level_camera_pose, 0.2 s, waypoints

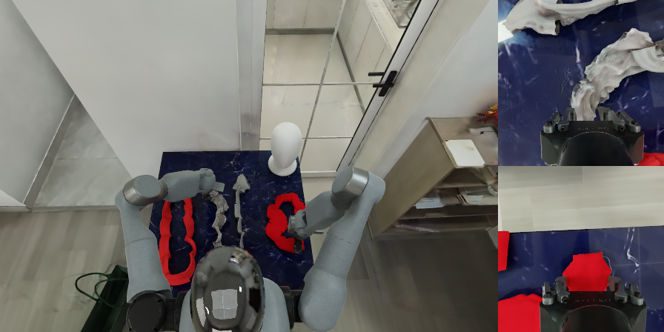R 222 1330 413, 1 100 0, -2 0 -100, 66. L -210 1320 685, -5 96 29, -20 27 -94, 41. Camera 1344, 0 84 55, 100 0 0
R556833353501600500498500400066 L448830421495596529480527406041

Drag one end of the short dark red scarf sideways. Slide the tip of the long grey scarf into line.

R555833353501600500498500400026 L447830421495596529481528406000
